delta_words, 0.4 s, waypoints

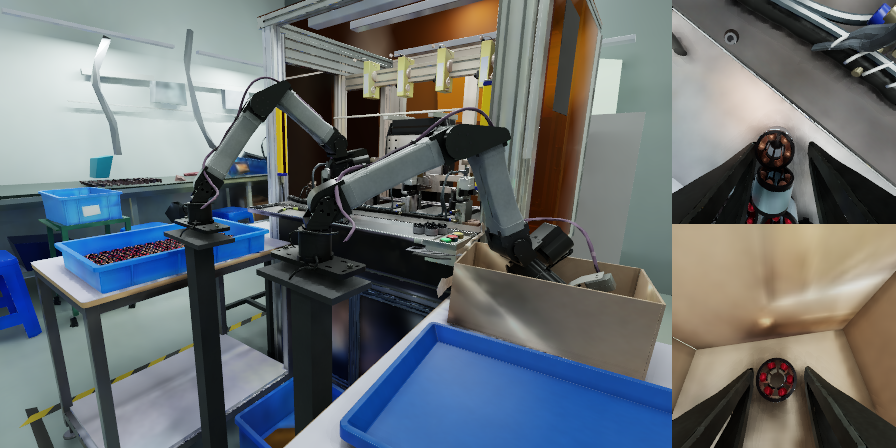R 512 350 636, 61 58 -53, -65 -1 -76, 48. L 9 216 1206, 0 91 42, 100 1 -2, 48. Camera 376, 0 21 98, 100 0 0

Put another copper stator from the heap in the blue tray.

R right 1 away 1 tipaway 0 open 1 L left 4 down 5 away 1 ccw 1 tipleft 1 open 1
